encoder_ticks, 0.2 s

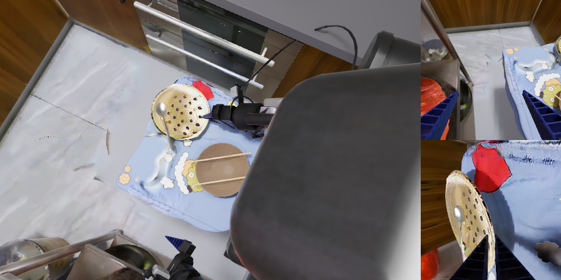R joints -1 -8 5 -43 25 -20 26, 300 -230 29, 76 8 -65, -64 -11 -76, 11. L joints 41 15 -15 -115 10 12 94, 233 218 205, 79 -12 -60, -15 -99 1, 103. Camera 166 16 1093, 8 -17 -98, -90 -43 0
2040,1958,2109,1564,2328,1822,2346,11,2515,2223,1879,740,2163,2186,3121,103

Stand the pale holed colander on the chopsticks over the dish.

2056,1956,2114,1536,2329,1828,2350,0,2515,2223,1879,740,2163,2186,3121,103
